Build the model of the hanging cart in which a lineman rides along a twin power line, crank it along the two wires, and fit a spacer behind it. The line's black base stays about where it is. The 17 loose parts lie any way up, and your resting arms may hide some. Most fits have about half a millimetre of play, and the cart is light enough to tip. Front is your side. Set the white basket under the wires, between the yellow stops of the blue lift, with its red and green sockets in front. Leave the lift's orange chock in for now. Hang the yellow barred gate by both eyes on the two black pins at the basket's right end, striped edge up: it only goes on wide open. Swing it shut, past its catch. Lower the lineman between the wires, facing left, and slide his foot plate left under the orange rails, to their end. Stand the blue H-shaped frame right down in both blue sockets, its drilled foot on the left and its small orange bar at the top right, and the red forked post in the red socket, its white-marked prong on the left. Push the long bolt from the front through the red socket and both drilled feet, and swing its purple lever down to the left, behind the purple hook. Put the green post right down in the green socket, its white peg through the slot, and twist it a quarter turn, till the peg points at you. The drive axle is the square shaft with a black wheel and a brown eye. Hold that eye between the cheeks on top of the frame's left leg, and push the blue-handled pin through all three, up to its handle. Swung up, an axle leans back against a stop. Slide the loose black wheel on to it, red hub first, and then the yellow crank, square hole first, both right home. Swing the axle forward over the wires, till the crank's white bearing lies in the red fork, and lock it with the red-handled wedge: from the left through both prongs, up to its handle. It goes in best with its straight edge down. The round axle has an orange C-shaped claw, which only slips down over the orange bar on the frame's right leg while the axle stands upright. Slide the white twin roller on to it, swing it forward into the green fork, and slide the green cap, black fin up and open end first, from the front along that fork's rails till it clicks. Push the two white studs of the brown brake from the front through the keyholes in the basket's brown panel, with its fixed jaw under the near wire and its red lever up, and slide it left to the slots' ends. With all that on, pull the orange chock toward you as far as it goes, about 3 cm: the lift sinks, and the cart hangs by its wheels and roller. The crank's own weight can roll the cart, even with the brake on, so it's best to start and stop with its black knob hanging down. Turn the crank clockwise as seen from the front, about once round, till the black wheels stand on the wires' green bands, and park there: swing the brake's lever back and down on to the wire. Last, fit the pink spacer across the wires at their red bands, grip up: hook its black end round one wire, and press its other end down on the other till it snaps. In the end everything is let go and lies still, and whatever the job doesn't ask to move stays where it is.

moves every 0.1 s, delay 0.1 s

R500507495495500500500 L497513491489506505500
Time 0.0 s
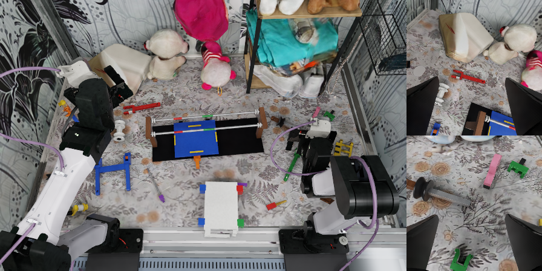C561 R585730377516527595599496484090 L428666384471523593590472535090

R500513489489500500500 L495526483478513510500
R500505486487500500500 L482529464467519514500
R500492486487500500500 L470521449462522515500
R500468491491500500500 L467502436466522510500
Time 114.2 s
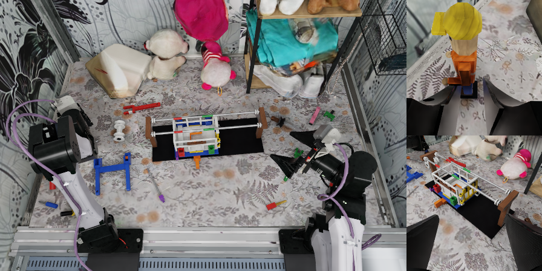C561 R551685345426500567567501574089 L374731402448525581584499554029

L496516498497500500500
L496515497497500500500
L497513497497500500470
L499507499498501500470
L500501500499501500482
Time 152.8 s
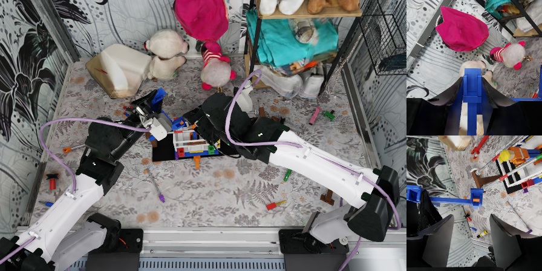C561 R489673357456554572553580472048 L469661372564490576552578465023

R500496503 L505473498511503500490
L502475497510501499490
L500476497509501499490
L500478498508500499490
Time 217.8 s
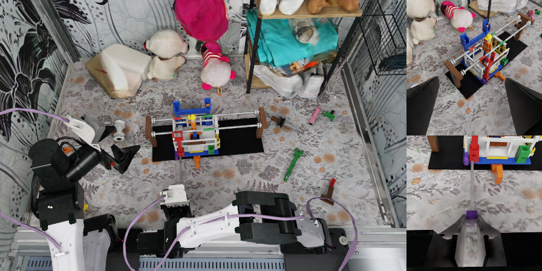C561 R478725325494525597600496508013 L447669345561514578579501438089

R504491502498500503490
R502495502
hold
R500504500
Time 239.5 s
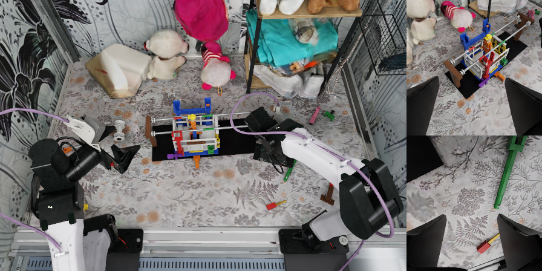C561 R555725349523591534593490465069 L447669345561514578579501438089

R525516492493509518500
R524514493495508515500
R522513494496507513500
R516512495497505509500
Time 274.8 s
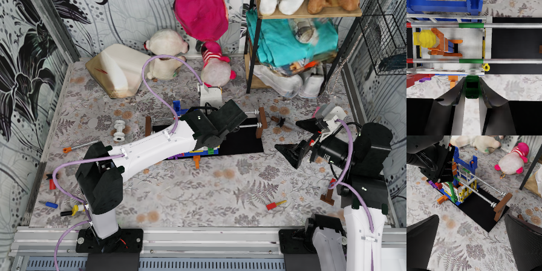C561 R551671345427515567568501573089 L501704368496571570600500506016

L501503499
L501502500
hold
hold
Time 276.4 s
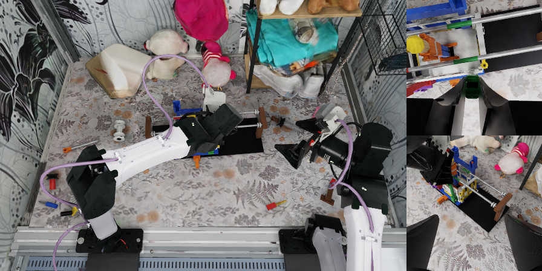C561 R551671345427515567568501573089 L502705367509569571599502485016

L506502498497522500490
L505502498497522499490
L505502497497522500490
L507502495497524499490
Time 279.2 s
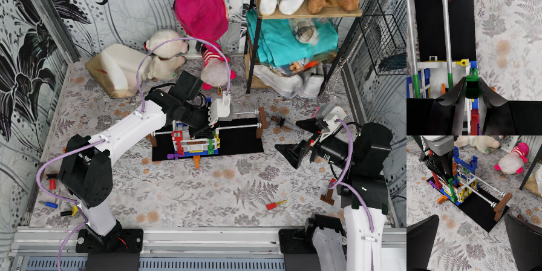C561 R551671345427515567568501573089 L505705364570572502501502400016

hold
hold
hold
L501499501500500499515
L501500501500500499515
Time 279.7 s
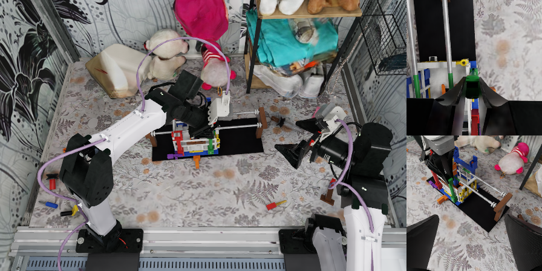C561 R551671345427515567568501573089 L505705364570571501501501400016

L501499501500500499514
L502499500
L503499499
L503499499
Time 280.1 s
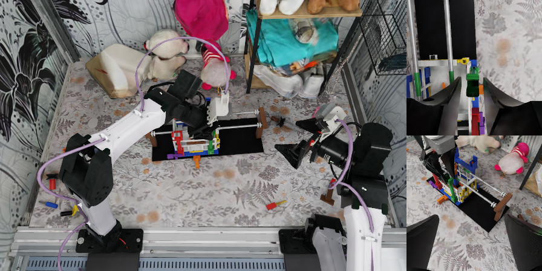C561 R551671345427515567568501573089 L504705364570572502501501400029

L503499500
L502497499
L500496498
L496491497499501500500
L492486497
L489481496
L486479496
L485477494499500500500
L484474492
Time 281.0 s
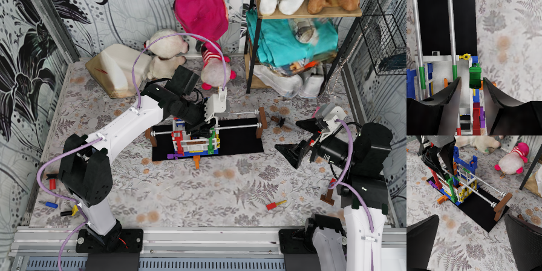C561 R551671345427515567568501573089 L502703365569572501502500400029

L479468493500493502500
L473462492500486503500
L456462488500472505500
L441464484500460507500
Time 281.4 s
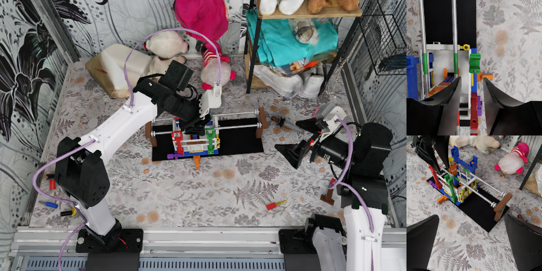C561 R551671345427515567568501573089 L497697365567574504507499400029

L425475477499449508500
L415489472496443508500
L411504470495439507500
L408512471495437506500
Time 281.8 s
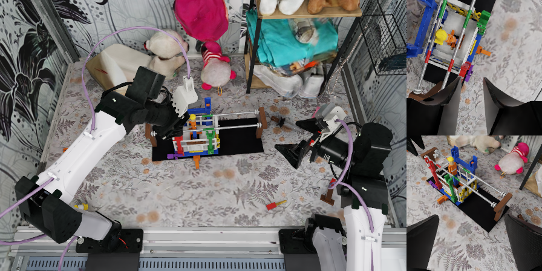C561 R551671345427515567568501573089 L478687358556576532548502412029

L408518470495436505500
L408520469496437504500
L410523468498438504510
L411526467498439503510
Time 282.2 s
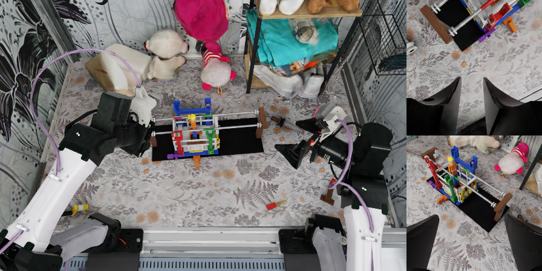C561 R551671345427515567568501573089 L452689349529578555588502452031

L414529466499441503513
L417531466499444502506
L419534467500446502510
L421535469501447503507
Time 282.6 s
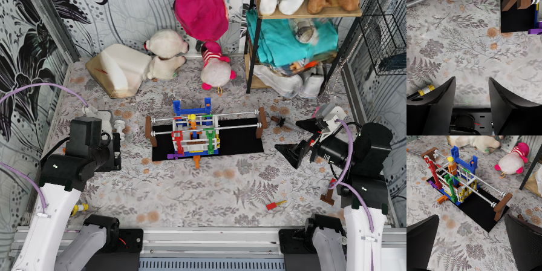C561 R551671345427515567568501573089 L427696339495578562600501506045

L422535472503448504511
L424533476506450505507
L422532480509450506510
L420532481510451508506
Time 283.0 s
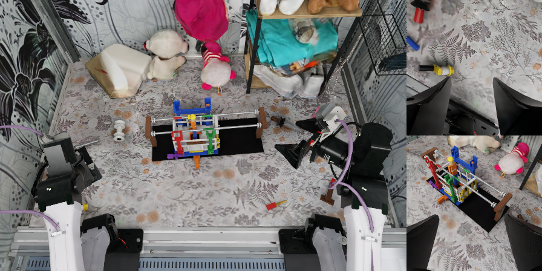C561 R551671345427515567568501573089 L404706329463577552582501557057

L422536481510453509510
L424538481510455510507
L439539484507464509506
L452537487506472508500
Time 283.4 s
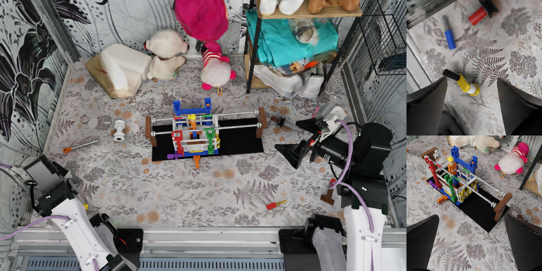C561 R551671345427515567568501573089 L384720321441574531546500589068

L470526493504482508500
L481518494502488506500
L487507496502492506500
L490503496501493506500
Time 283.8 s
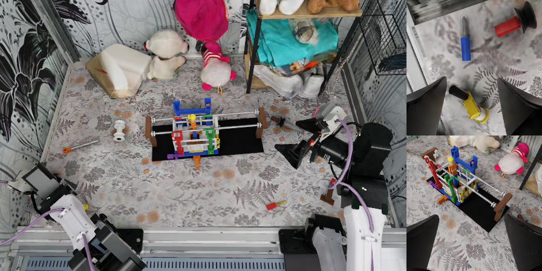C561 R551671345427515567568501573089 L377730319437574523533499595069

L493503494500494505500
L495504493499495504500
L496504492499495503500
L497504493499495503500
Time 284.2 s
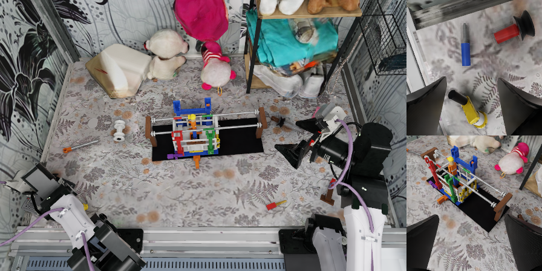C561 R551671345427515567568501573089 L376730320435572523531498595069

L497503494499496502500
L497501496500497502500
L497499498
hold
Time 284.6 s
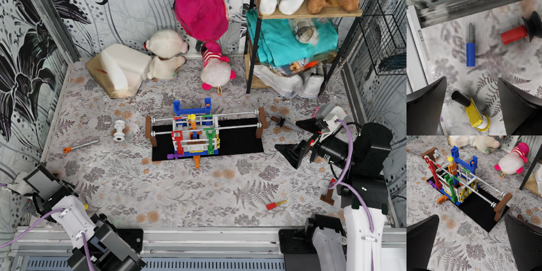C561 R551671345427515567568501573089 L375731318433571520528500596069

hold
hold
hold
hold
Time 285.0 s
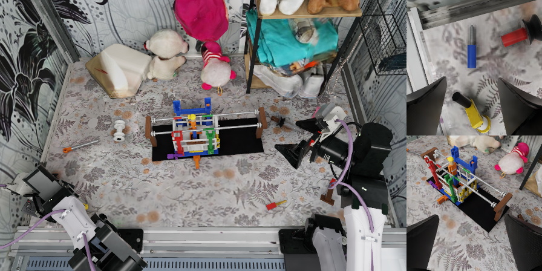C561 R551671345427515567568501573089 L375731318432571519527500596069

L496501503501501501486
L491502506502501502486
L485509508502501502467
L481515509501501502476
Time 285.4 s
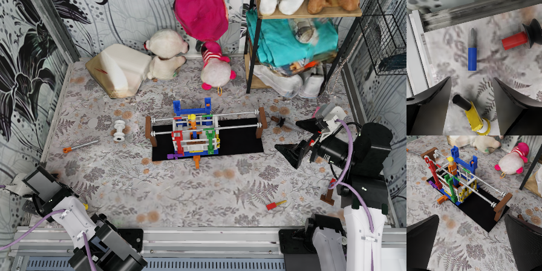C561 R551671345427515567568501573089 L373731318430569519526499597052

L483519508500502500484
L485518508
L489510508501503501500
L491504508502503502500
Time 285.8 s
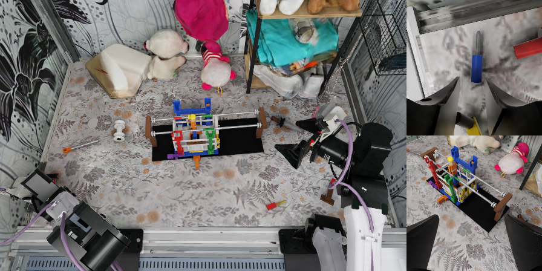C561 R551671345427515567568501573089 L370739317433572515523501597033

L495501507501504501500
L498500506501504500500
L500500505500504500500
L501501504500504499500
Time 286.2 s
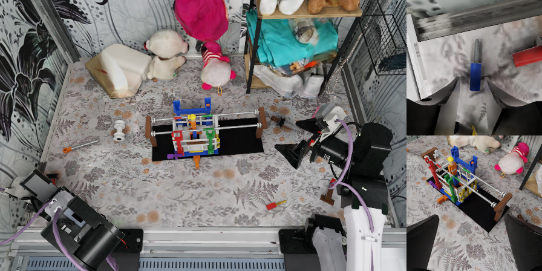C561 R551671345427515567568501573089 L368739318431571516523500597033

L501501504500503499500
L501501504500503499500
L501501503500503499467
L501500503500502500467
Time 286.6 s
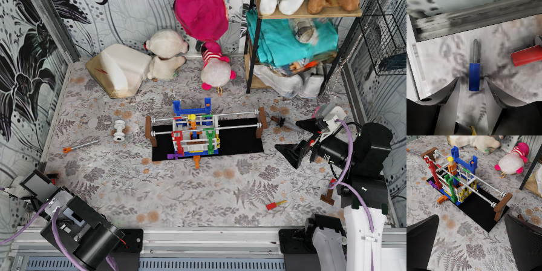C561 R551671345427515567568501573089 L368740319432571517524500597026

L500499502500502500480
L500500501500501500487
L500500501500500500487
L499499500500500500487
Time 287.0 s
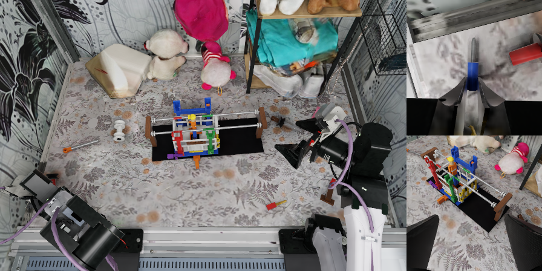C561 R551671345427515567568501573089 L368740319432571519526500596013

L499499500
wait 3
L501498500
L502497499499499499490
L503492498
L504487498498500498490
L505481499499501499490
L504476503500504500490
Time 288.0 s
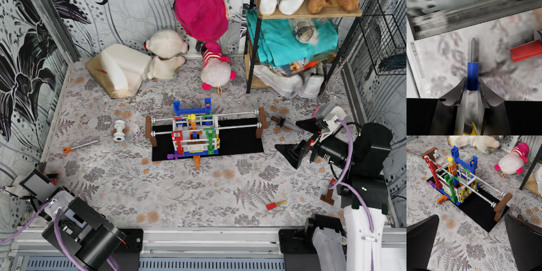C561 R551671345427515567568501573089 L369739319433572518526500596013

L509480507500510500490
L515485511500517499490
L525491515499524498490
L531493518499530497490
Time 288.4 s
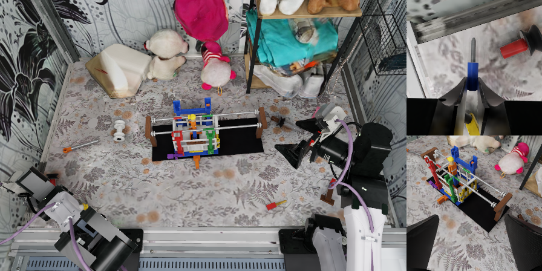C561 R551671345427515567568501573089 L371733320434571524534499594013

L538493520499535498490
L543494520499539497490
L548494520499542498490
L552496520499545498490
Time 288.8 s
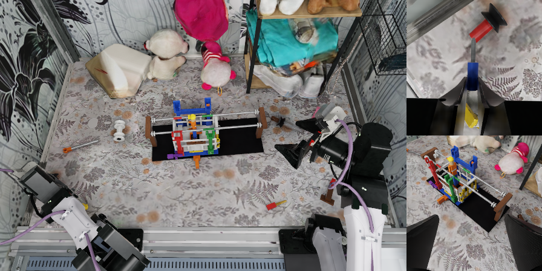C561 R551671345427515567568501573089 L379730326444570543560499580013

L554496519499547498490
L555495519500548499490
L558494518500551500490
L561490519502555501490
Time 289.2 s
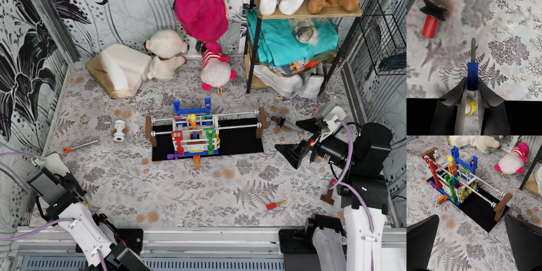C561 R551671345427515567568501573089 L392729331466570562588500548013

L563489519503558501490
L564489517504560502490
L565493514504561501490
L567497510503561501490
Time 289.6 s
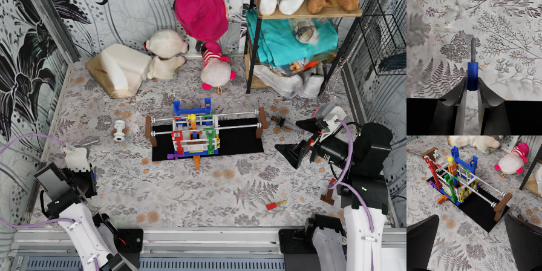C561 R551671345427515567568501573089 L408727336501569572600503497013

L565501506503560501490
L564502503503559501490
L562504500504558501490
L562506498504558500490
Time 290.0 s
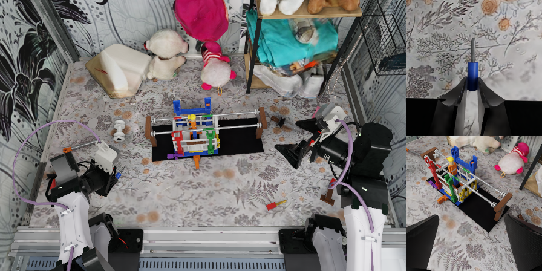C561 R551671345427515567568501573089 L428730338543571556577504436013

L562508496503558499490
L561508495503557498490
L554505497503549496490
L547503496502541495490
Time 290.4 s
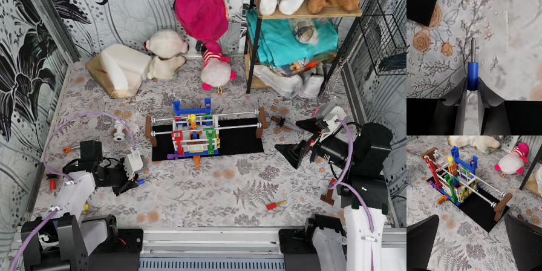C561 R551671345427515567568501573089 L443736336563574524535501406013

L535498498502527494490
L526496497500518494490
L517494496500510494490
L512493496499506495490
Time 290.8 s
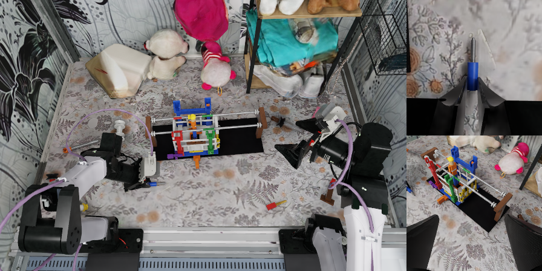C561 R551671345427515567568501573089 L451738336567574506508501400013

L510493495499503495490
L510493495498503495490
L510493495498502495490
L509493494497502495490
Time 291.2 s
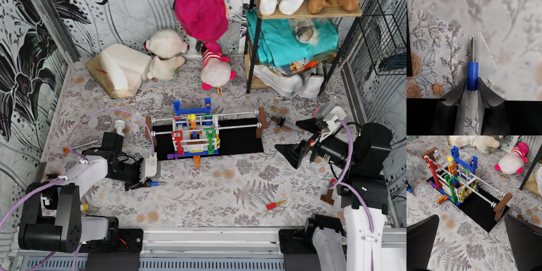C561 R551671345427515567568501573089 L452738336568573506505503400013

L508493495497502495490
L505495496498501496490
L503497496498500498490
L501500495
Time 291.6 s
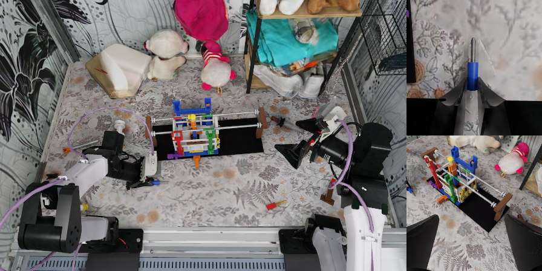C561 R551671345427515567568501573089 L454736336571570504504503400013

L500501496
L499501497
L499501498
hold
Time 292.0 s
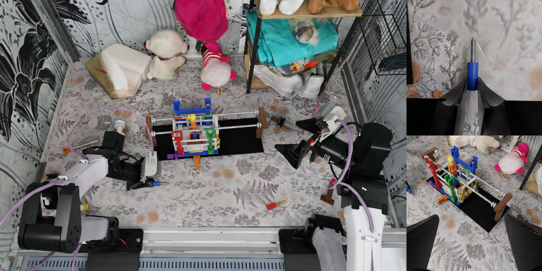C561 R551671345427515567568501573089 L455736335571570503503501400013

hold
hold
hold
L499502499
L499502499
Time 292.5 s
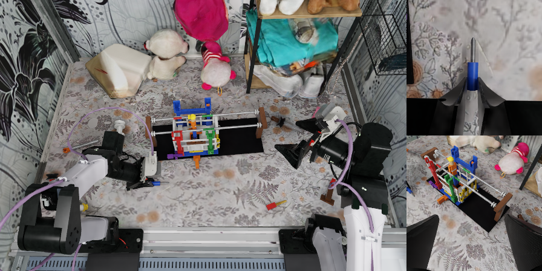C561 R551671345427515567568501573089 L455736335571570504504502400013

L499502499
L499504499
L499506500500501500490
L500509499
L500512499500502498490
L500512499
